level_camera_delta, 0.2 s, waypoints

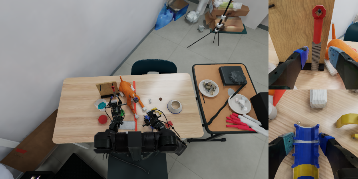R 90 1254 390, -36 71 60, 86 2 50, 38. L -173 1125 519, -18 4 98, 98 -3 18, 32. Camera 1276, -1 89 46, 100 1 0

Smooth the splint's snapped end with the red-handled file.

R498500501500499500513 L500498498500501502499
